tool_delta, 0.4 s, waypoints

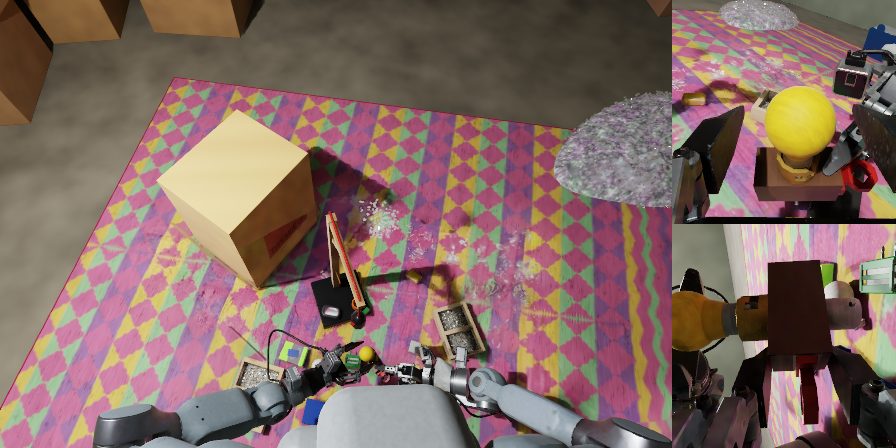R 96 1295 228, -92 34 21, 33 94 -7, 36. L 59 1229 261, 87 18 46, 49 -25 -84, 69. Camera 1476, -2 88 48, 100 2 0

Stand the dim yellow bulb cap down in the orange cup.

R500500500499500501464 L499500500502500500431
